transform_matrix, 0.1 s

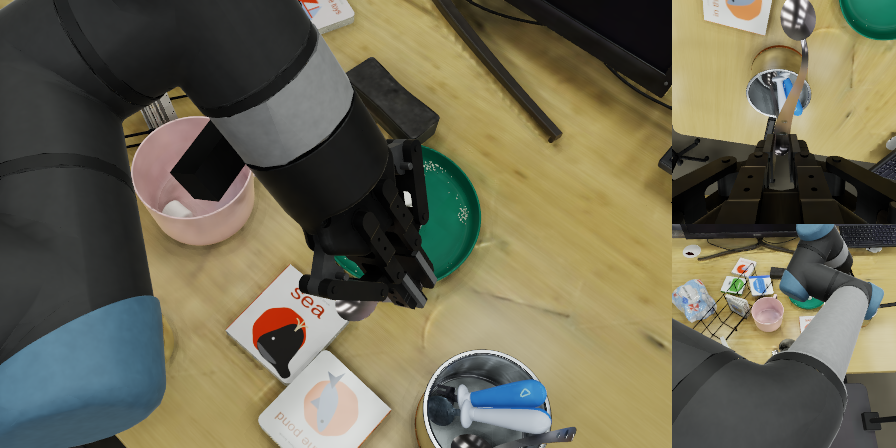R 455 -224 255, 13 -54 -83, 97 26 -1, 11. Camera 284 -315 704, 33 31 -89, 69 -73 0
matrix: -0.226 0.965 0.132 0.455 0.803 0.261 -0.535 -0.224 -0.551 -0.015 -0.834 0.255; gripper: 0.011

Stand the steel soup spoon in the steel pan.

matrix: -0.354 0.909 0.222 0.458 0.696 0.414 -0.587 -0.294 -0.625 -0.053 -0.779 0.256; gripper: 0.000
